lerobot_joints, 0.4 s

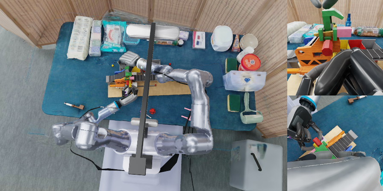R joints 99 -79 10 -78 -49 15 0, 408 146 203, -40 33 -85, 57 82 5, 12, tips -10 102 112, -23 122 132, -28 81 85, -45 82 78, -63 85 73. L joints -3 -104 -28 -78 155 49 93, 345 112 110, 95 12 -28, 12 -99 -1, 15, tips -6 94 115, 14 115 144, 16 84 79, 34 89 74, 51 87 66. Camera -70 -10 1304, 29 3 -96, 9 -100 0
{"right_j1.pos": 99.3, "right_j2.pos": -78.8, "right_j3.pos": 10.3, "right_j4.pos": -78.5, "right_j5.pos": -49.0, "right_j6.pos": 15.4, "right_j7.pos": 0.2, "right_grip.pos": 11, "right_thumb_x.pos": -9.6, "right_thumb_y.pos": 102.4, "right_thumb_z.pos": 111.7, "right_index_x.pos": -23.2, "right_index_y.pos": 122.0, "right_index_z.pos": 132.3, "right_middle_x.pos": -28.1, "right_middle_y.pos": 81.5, "right_middle_z.pos": 85.1, "right_ring_x.pos": -45.1, "right_ring_y.pos": 82.5, "right_ring_z.pos": 77.7, "right_little_x.pos": -63.1, "right_little_y.pos": 85.3, "right_little_z.pos": 72.6, "left_j1.pos": -2.8, "left_j2.pos": -103.9, "left_j3.pos": -28.0, "left_j4.pos": -78.0, "left_j5.pos": 154.9, "left_j6.pos": 49.0, "left_j7.pos": 93.1, "left_grip.pos": 15, "left_thumb_x.pos": -5.7, "left_thumb_y.pos": 94.4, "left_thumb_z.pos": 114.9, "left_index_x.pos": 14.4, "left_index_y.pos": 114.8, "left_index_z.pos": 144.3, "left_middle_x.pos": 16.3, "left_middle_y.pos": 83.9, "left_middle_z.pos": 79.2, "left_ring_x.pos": 34.1, "left_ring_y.pos": 89.5, "left_ring_z.pos": 73.7, "left_little_x.pos": 51.4, "left_little_y.pos": 87.5, "left_little_z.pos": 66.3}

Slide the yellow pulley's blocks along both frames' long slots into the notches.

{"right_j1.pos": 99.4, "right_j2.pos": -78.9, "right_j3.pos": 9.9, "right_j4.pos": -78.5, "right_j5.pos": -48.9, "right_j6.pos": 15.1, "right_j7.pos": 0.0, "right_grip.pos": 11, "right_thumb_x.pos": -9.6, "right_thumb_y.pos": 102.4, "right_thumb_z.pos": 111.8, "right_index_x.pos": -23.2, "right_index_y.pos": 122.0, "right_index_z.pos": 132.4, "right_middle_x.pos": -28.1, "right_middle_y.pos": 81.5, "right_middle_z.pos": 85.1, "right_ring_x.pos": -45.1, "right_ring_y.pos": 82.5, "right_ring_z.pos": 77.7, "right_little_x.pos": -63.1, "right_little_y.pos": 85.3, "right_little_z.pos": 72.6, "left_j1.pos": -2.7, "left_j2.pos": -103.7, "left_j3.pos": -27.9, "left_j4.pos": -77.8, "left_j5.pos": 154.9, "left_j6.pos": 49.3, "left_j7.pos": 93.0, "left_grip.pos": 0, "left_thumb_x.pos": -5.7, "left_thumb_y.pos": 94.3, "left_thumb_z.pos": 115.2, "left_index_x.pos": 14.4, "left_index_y.pos": 114.8, "left_index_z.pos": 144.4, "left_middle_x.pos": 16.2, "left_middle_y.pos": 84.0, "left_middle_z.pos": 79.2, "left_ring_x.pos": 34.1, "left_ring_y.pos": 89.5, "left_ring_z.pos": 73.7, "left_little_x.pos": 51.4, "left_little_y.pos": 87.5, "left_little_z.pos": 66.3}
